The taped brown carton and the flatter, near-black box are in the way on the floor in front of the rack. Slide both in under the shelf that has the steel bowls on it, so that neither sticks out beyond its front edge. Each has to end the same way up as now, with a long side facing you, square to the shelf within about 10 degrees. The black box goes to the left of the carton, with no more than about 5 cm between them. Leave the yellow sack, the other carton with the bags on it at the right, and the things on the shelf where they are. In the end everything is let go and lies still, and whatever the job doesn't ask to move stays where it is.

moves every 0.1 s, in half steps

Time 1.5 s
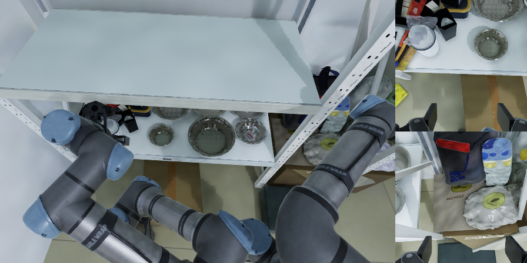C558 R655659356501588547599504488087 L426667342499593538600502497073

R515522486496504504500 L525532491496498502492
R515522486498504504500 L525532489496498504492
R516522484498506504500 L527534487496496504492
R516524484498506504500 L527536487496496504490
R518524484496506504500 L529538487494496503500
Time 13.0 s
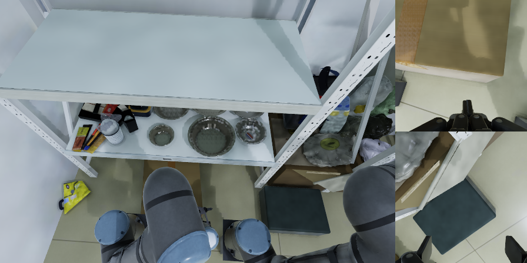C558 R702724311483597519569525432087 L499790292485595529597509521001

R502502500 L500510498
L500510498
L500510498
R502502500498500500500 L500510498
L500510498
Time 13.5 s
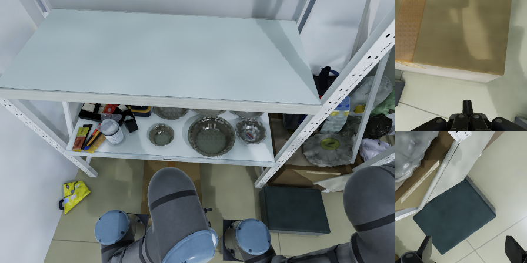C558 R703725311483597519569525432087 L499791292485595529597509522001

L502508500
L500506500
L500504500
hold
hold
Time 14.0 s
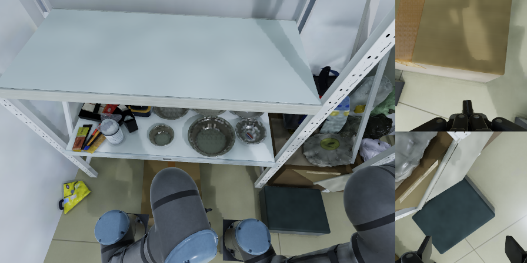C558 R703725311483597518569525432087 L499791292485595529597509522001

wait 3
L500514500502502498500
L500524502
L500536504
L500542504502502498500
L500546504504502498500
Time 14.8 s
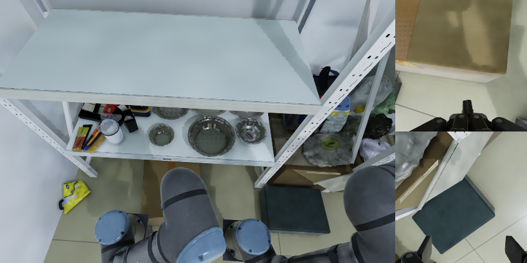C558 R703725311483597518569525432087 L499795292486594530598508521001

L501546508504502496500
L501546512504502496500
L499546514504504496500
L500546516504504496500
L500546516504502496500
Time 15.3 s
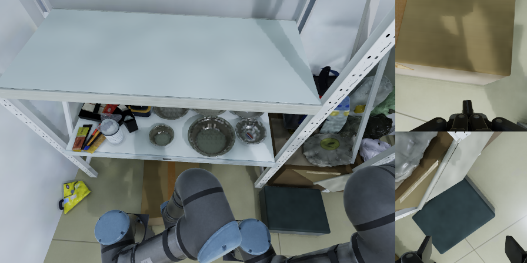C558 R703725311483597518569525432087 L499802293489594532598505519001

L500540522505504493500
L499536530507504493500
L500532536509504493500
L498528540509504493500
L498524538509504493500
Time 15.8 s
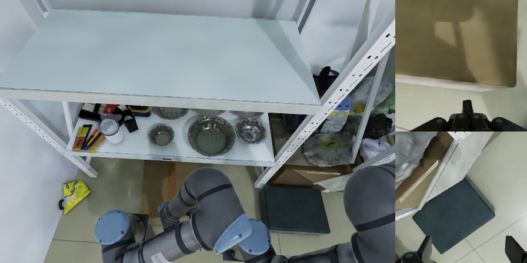C558 R703725311483597518569525432087 L499808298493593536598501517001

L504516540507504493500
L510510541507504493500
L514504543507504493500
L519502544505502493500
L521500546505502493500
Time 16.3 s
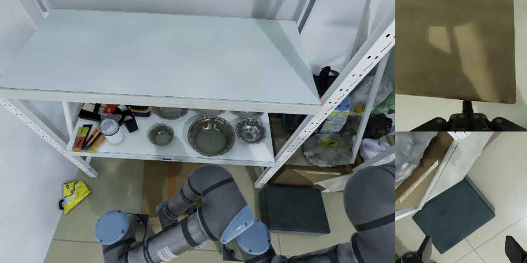C558 R703725311483597518569525432087 L500810303496592539599498515001

L521498548507502493500
L521498546506502495500
L521498546506502495500
L521498546506502495500
L523498546508500495500
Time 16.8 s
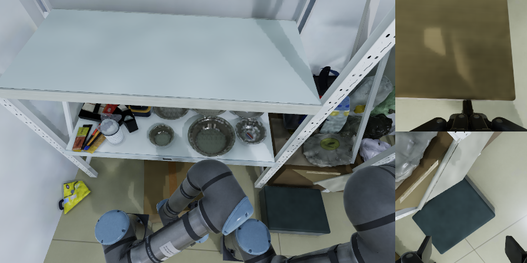C558 R703725311483597518569525432087 L504810310500591542599494514001

L523498546508500495500
L523498548508500495500
L523498548508500495500
L523498548508502495500
L521498544506502495500
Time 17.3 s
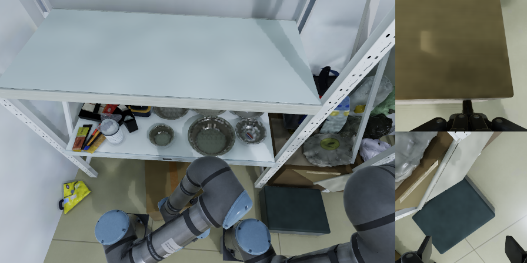C558 R703725311483597518569525432087 L507810316502589545599491513001

L521498544506502495500
L521498544506502495500
L523498546508502495500
L523498548508502495500
L523498548508502497500
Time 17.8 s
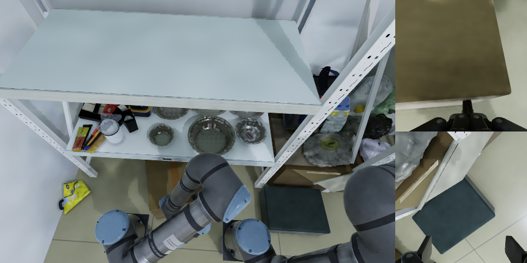C558 R703725311483597518569525432087 L510810322504588547599489511001

L523498550508502497500
L521498550508502497500
L519498544508500497500
L519498544508500497500
L519498544508502497500
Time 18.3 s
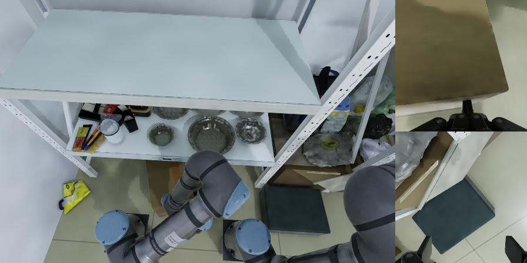C558 R703725311483597518569525432087 L513810328506586550599487510001

L519498546508502497500
L519498548510502499500
L519498550510502499500
L519498550510502499500
L519498550510502499500
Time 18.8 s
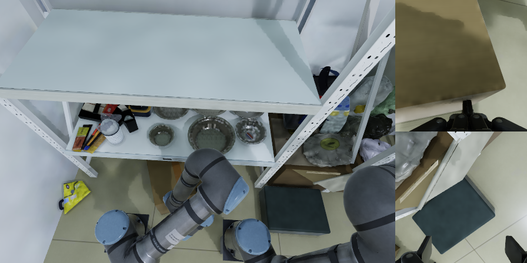C558 R703725311483597518569525432087 L516809336508584554599486508001

L517498547508502499500
L517498547508502499500
L515498547508504501500
L517498548508504501500
L517498548508504503500
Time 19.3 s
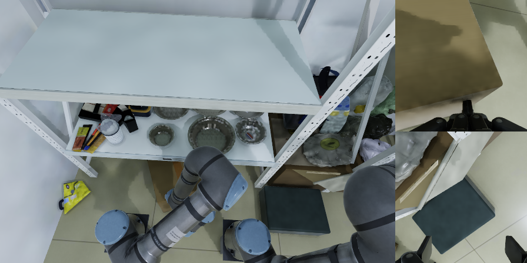C558 R703725311483597518569525432087 L519809341509582557599485506001

L517498550508504503500
L517498550508504503500
L515498549509504505500
L513498545506502503500
L513498543507502505500
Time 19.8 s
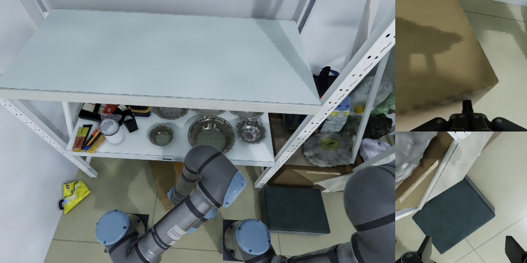C558 R703725311483597518569525432087 L522809348509579560599487502001

L510498541505502506500
L508498537505504508500
L508498535505504508500
L507498533505504508500
L507496531505502506500
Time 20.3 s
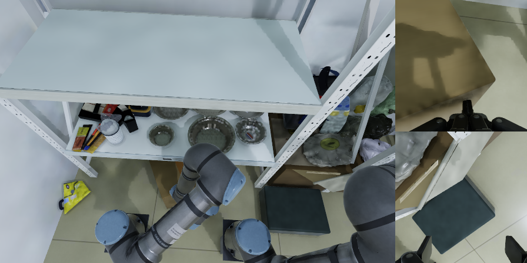C558 R703725311483597518569525432087 L523809354508578562600490500001

L507496529505502506500
L505496526
L504496524
L504496522502502504500
L504496520
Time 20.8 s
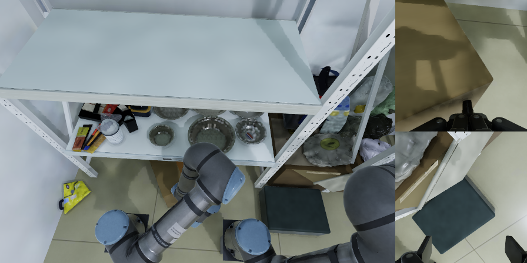C558 R703725311483597518569525432087 L524809357507577563600493499001

L504496520
L504496518502500504500
L504496518
L504496516
L504494516
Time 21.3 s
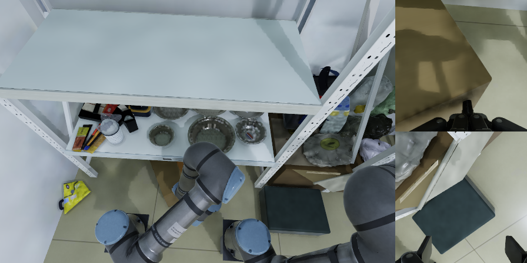C558 R703725311483597518569525432087 L524810359506577563600494498001

L503494514502500502500
L503494514
L503494514
L504494516502502502500
L504494516
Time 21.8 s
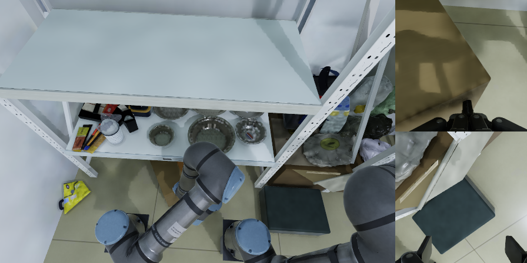C558 R703725311483597518569525432087 L525810360505577564600495498001

L504494516
L503494514
L503494514502500502500
L503494512
L501494510
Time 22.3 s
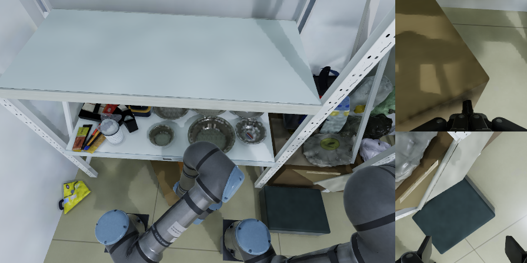C558 R703725311483597518569525432087 L525810361505577564600496497001

L501494508
L501494506
L501494506
L501494506
L501494506
L501494506
L501494506
R500512498502502502500 L502490502500500504500
R502524498502504504500 L504486500499500506500
R504536498505506506500 L506480495497502510500
R504546496505508508500 L507476493495502511500
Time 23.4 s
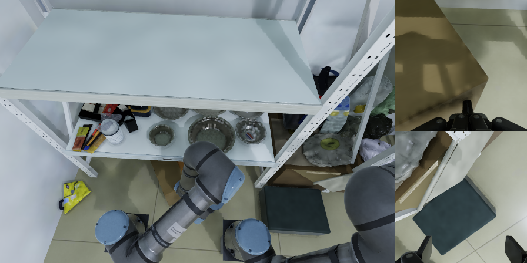C558 R703727311483597519568526431087 L525809361503577564600499497001

R504550496505508508500 L507474493495502513500
R504550496503508508500 L507474491495502513500
R502552496503508508500 L507474491495502513500
R502552496503508508500 L505476491495502513500
R502552498505508508500 L503474490493502513500
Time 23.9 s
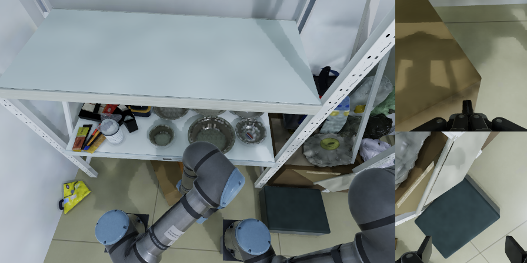C558 R704734310480596522564530429087 L526806360498579562600506495001

R504552498505508508500 L503476490493502513500
R504554498505508508500 L503474490493502513500
R504554496505508510500 L503474490493502513500
R502548496503508508500 L501476492495502511500
R502548496503508508500 L499478490495502513500
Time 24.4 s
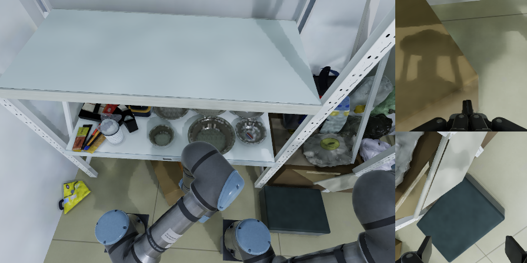C558 R704740310478594525560533427087 L526804358494580559599512494001

R504548496503508508500 L495478490495504513500
R504550498505508508500 L491478491495504513500
R504550498505508510500 L489478489495504513500
R504550498505508510500 L489478489493504513500
R504550498505506510500 L489478489493502513500
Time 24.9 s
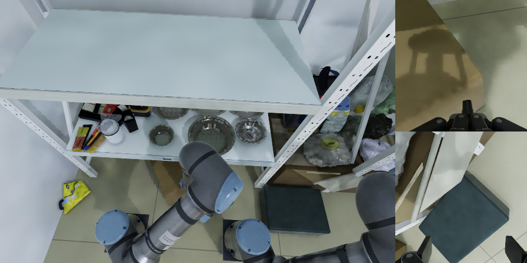C558 R705748309474593528555538426087 L525801356489582557598519492001

R506552497503506508500 L489478489493502515500
R504546498503506508500 L489478491495502513500
R506548497503506508500 L485480491495502513500
R504548498503508508500 L481480490495504513500
R506548495505508508500 L477480490493504513500
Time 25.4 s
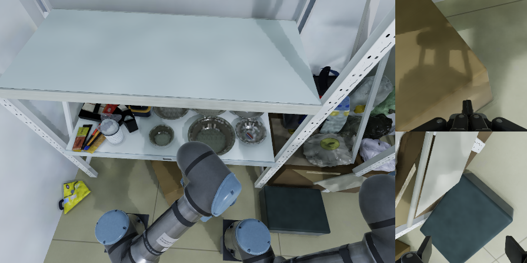C558 R706754309472591530552541425087 L523799355484582554596525490001

R504550496505508508500 L475480489493504515500
R506550495505508508500 L473480489493504515500
R504552498503508510500 L473480491493502515500
R506552497503508510500 L473480491493502515500
R504548498503506510500 L475482493495502513500
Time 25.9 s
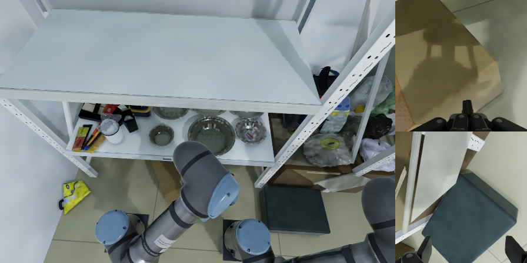C558 R706762309469589533546544423087 L518797353478583552594533487001

R504548498503506508500 L471482491495502513500
R504548498503506508500 L467482491495504513500
R504550498503508508500 L465482492493504515500
R506550497503508510500 L463482492493504515500
R506552497503508510500 L461482490493502515500
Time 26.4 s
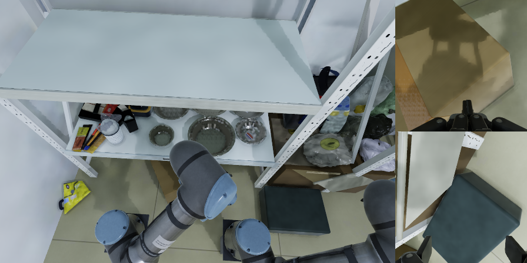C558 R707769308467587535542547422087 L513795351473583550591539484001

R506552497503508510500 L461482490493502515500
R504552498503508510500 L461482490493502515500
R502546498503506508500 L465484492493502513500
R502546498503506508500 L463484492493504513500
R504546498503506508500 L461486492493504513500
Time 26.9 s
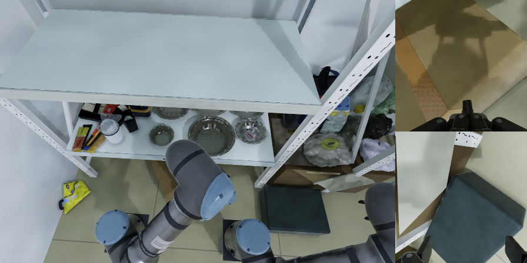C558 R708776308464585538537550422087 L508793349468582547587545481001

R504548498503506510500 L459486490493504515500
R504550498503506510500 L455486491493504515500
R504552498503508510500 L455486491493502515500
R504552498503508510500 L453484491493502515500
R504552498503508510500 L453484491493502515500
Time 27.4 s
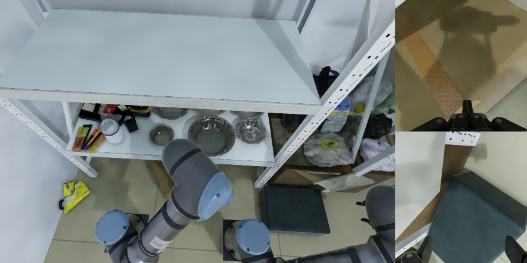C558 R708783308462583541532553421087 L501792348462581545583551478001

R504544500503506510500 L461486492493502513500
R504544500503506510500 L461488492493504513500
R502542500503506510500 L459488492493504513500
R502544500503506510500 L457488490493504513500
R502546500503506508500 L453488491493504513500
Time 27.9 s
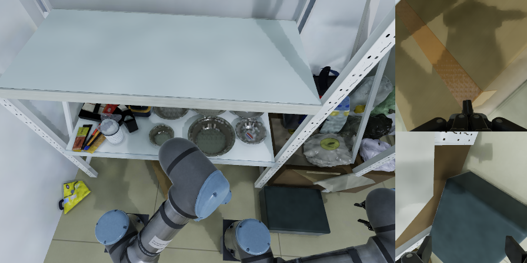C558 R709789308460581543527555421087 L495791346458580543579556475001

R502546500503506508500 L453488491493502513500
R504548500503506508500 L451488491493502513500
R504548500503506510500 L451490491493502513500
R504544498503506510500 L455490493493502513500
R502542500501506510500 L455490493493504513500
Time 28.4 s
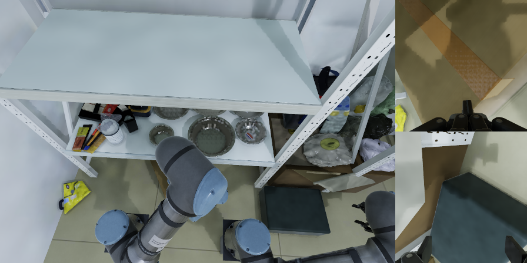C558 R710796308457578545522558421087 L487790344452578540574560471001

R502542500501506510500 L455490493493504513500
R502542500501506508500 L455492491493504513500
R502542500501506508500 L453492491493504513500
R502544500503506508500 L451492491493502513500
R502544500503506510500 L451492491493502513500
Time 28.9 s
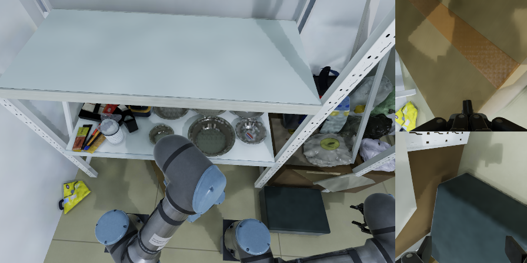C558 R710802308456576547517559421087 L480789343448576538569564467001

R502544500503504510500 L451492491493502513500
R502540500503504508500 L455492493493502511500
R502540502501504508500 L455492493493502511500
R502538502501504508500 L455494493493504511500
R502540502501506508500 L453494491493504513500
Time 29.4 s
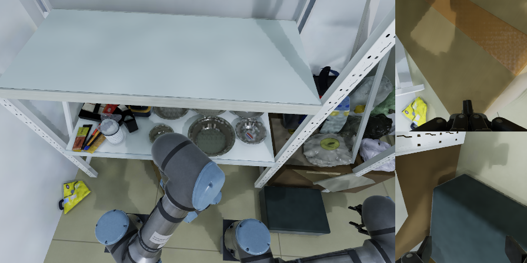C558 R711807308454574549513560421087 L473788341443574536565567464001

R502540502501506510500 L453494491493504513500
R502540502501506510500 L451496491491504513500
R502540504501504510500 L449498489491502513500
R502540504501504508500 L449498489491502513500
R502538504501504508500 L453498491491502513500
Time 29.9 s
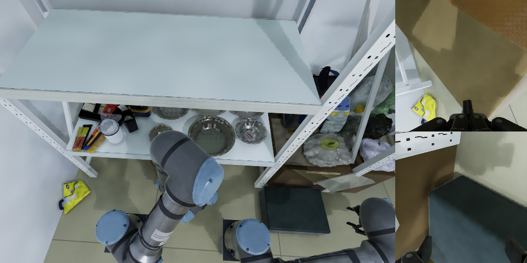C558 R712812308452572550509561421087 L467788340440572535560569460001

R502536504501504508500 L453500491491502513500
R502536504503504508500 L453502491491504511500
R502536504503504508500 L451504489491504511500
R503536506501506508500 L451504489491504511500
R501536506501506508500 L449504489491504513500
